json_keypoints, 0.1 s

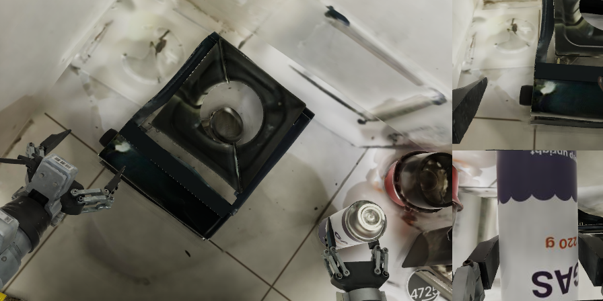R 286 -257 117, 86 13 -49, -19 98 -7, 65. L 334 189 179, 71 -32 -63, -41 -91 0, 101. Camera 289 53 869, 11 -9 -99, 17 -98 11
{"right": {"points": [182.3, -272.4, 175.7, 293.7, -298.1, 119.9, 277.5, -215.2, 113.6]}, "left": {"points": [249.4, 227.7, 255.2, 309.2, 134.3, 179.6, 358.9, 244.4, 179.2]}}

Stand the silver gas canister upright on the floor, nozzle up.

{"right": {"points": [198.3, -280.3, 159.8, 310.2, -290.2, 112.2, 304.8, -246.7, 110.5]}, "left": {"points": [249.2, 227.8, 255.1, 309.0, 134.1, 179.5, 358.8, 244.8, 179.1]}}
